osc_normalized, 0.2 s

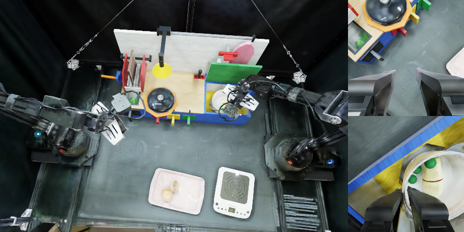R 206 -234 79, -1 1 -100, 57 82 0, 3. L 25 220 236, 29 -37 -89, -77 -64 1, 25. Camera -230 26 990, 38 1 -93, 6 -100 1

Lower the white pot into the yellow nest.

[-0.032, -0.007, -0.035, -0.004, 0.000, 0.003, 1.00, 0.000, 0.003, -0.001, 0.000, 0.000, 0.000, 0.14]
